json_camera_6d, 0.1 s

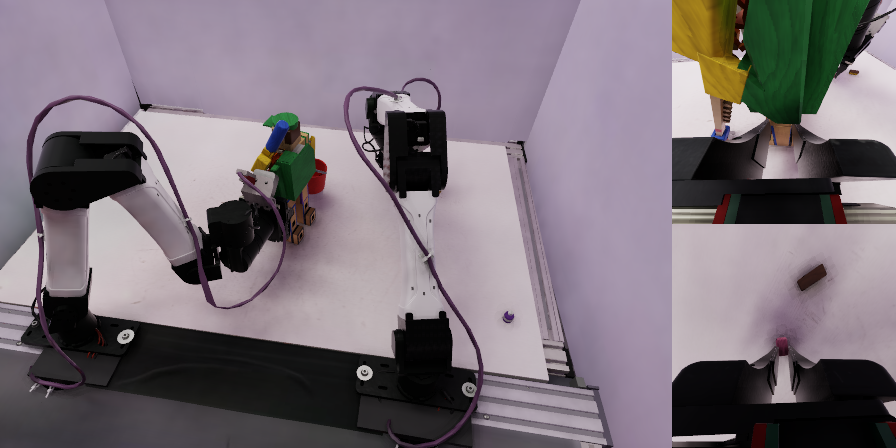R 155 -106 1090, 45 45 77, 37 69 -62, 17. L -113 -34 913, 34 -65 68, 94 24 -24, 32. Camera 727, 0 -70 -71
{"right": {"position": [0.155, -0.106, 1.090], "rotation": [0.814, -0.563, -0.147, 0.368, 0.694, -0.619], "gripper": 0.017}, "left": {"position": [-0.113, -0.034, 0.913], "rotation": [0.010, -0.716, -0.698, 0.940, 0.244, -0.237], "gripper": 0.032}}

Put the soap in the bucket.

{"right": {"position": [0.128, -0.140, 1.050], "rotation": [0.890, -0.448, -0.082, 0.348, 0.785, -0.513], "gripper": 0.002}, "left": {"position": [-0.121, -0.021, 0.925], "rotation": [0.088, -0.726, -0.682, 0.944, 0.280, -0.176], "gripper": 0.020}}
